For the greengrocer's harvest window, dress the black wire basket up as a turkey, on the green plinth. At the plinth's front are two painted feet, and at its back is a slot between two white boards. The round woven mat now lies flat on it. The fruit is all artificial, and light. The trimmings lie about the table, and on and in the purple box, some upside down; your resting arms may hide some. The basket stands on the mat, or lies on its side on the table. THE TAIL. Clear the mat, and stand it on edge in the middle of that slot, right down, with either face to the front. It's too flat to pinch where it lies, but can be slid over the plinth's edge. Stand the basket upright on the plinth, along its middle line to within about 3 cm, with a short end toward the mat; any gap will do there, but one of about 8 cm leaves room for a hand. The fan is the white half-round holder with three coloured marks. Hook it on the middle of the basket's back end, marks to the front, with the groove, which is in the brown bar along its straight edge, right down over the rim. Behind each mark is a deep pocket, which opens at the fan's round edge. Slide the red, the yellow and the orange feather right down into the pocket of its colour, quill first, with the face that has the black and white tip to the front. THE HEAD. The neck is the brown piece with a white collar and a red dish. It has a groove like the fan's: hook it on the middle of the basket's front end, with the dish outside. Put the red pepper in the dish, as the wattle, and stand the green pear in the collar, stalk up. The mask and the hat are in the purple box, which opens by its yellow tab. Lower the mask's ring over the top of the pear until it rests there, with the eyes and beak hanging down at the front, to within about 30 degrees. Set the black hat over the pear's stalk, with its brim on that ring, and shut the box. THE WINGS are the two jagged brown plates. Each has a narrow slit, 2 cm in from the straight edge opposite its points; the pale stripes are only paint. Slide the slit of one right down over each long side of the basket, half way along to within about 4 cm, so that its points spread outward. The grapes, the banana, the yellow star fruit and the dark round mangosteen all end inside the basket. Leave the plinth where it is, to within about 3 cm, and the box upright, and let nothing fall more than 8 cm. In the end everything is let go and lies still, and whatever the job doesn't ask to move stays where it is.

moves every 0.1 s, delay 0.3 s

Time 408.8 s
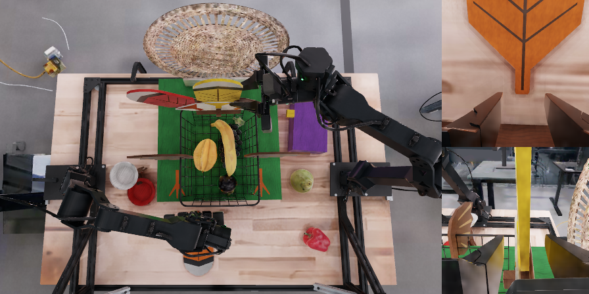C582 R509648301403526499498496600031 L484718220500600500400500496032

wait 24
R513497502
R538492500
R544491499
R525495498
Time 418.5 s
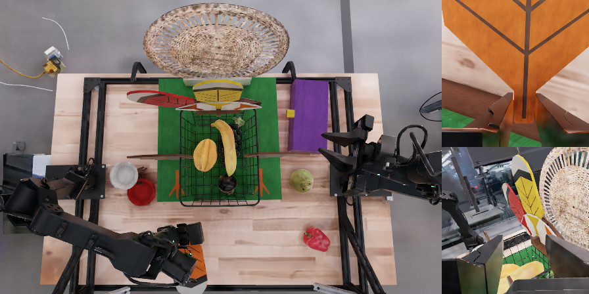C582 R558636272406502534534524591031 L474695214525597506406526479015

L505463515501486485490
L507465518500485486490
L509466520500484486490
L511469522499484487490
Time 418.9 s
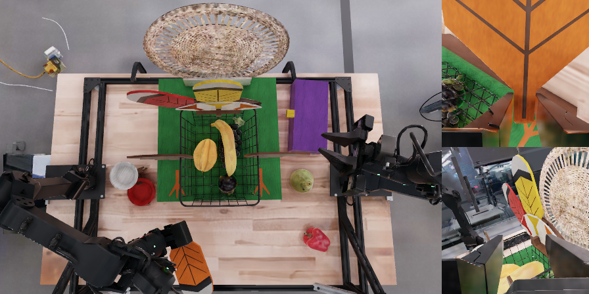C582 R558636272406502534534524591031 L474679217543589514419545463015

L512470526500484487490
L513473528500484488490
L513475529500484488490
L513477529500484488490
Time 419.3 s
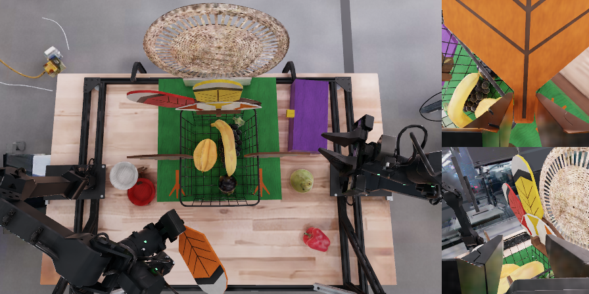C582 R558636272406502534534524591031 L479665227556578527441560446015

L513480530500485489490
L513481530500485489490
L513483531501485490490
L513485532501485490490
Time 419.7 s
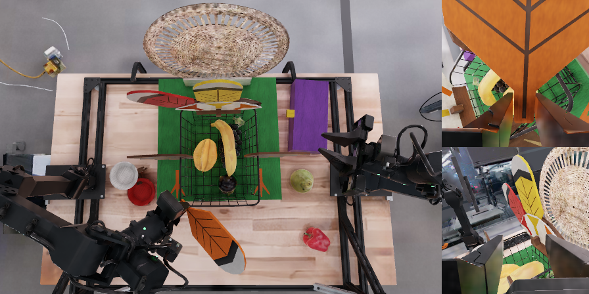C582 R558636272406502534534524591031 L484655238561568540464569437015

L513487532501485491490
L514488532502485491490
L514488533502485491490
L514490534503485491490
